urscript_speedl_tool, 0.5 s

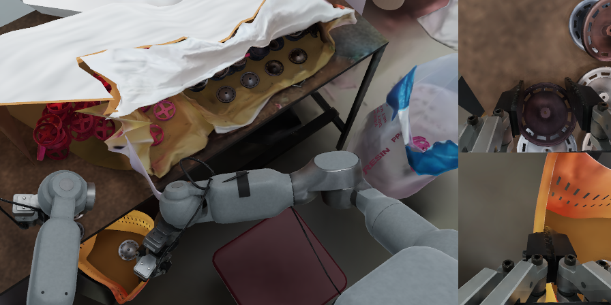R -227 1194 189, -41 81 -41, -83 -16 53, 3. L -456 1112 295, -40 91 -3, -8 -1 100, 39. Camera 1124, 0 91 42, 100 0 0

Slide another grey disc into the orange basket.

speedl(in_tool([0.001, 0.000, 0.000, 0.00, 0.00, 0.00]), a=5) # right
rq_move(255) # right
speedl(in_tool([-0.100, 0.003, -0.045, -0.07, -0.04, 0.16]), a=5) # left
rq_move(160) # left
